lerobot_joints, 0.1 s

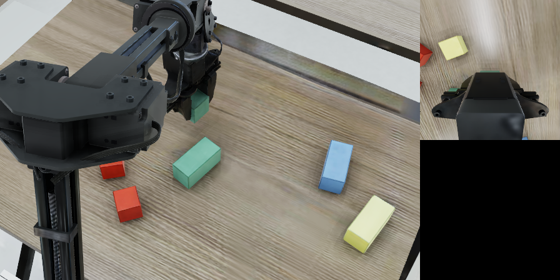R joints 16 23 0 2 64 -64, 366 106 58, 2 1 -100, 98 -19 2, 29. Camera -12 -136 589, 51 29 -81, 50 -87 0
{"j1.pos": 16.5, "j2.pos": 22.9, "j3.pos": 0.5, "j4.pos": 2.5, "j5.pos": 63.7, "j6.pos": -63.9, "grip.pos": 57}

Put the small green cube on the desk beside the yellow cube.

{"j1.pos": 17.4, "j2.pos": 28.4, "j3.pos": -4.6, "j4.pos": 2.4, "j5.pos": 64.0, "j6.pos": -64.3, "grip.pos": 0}
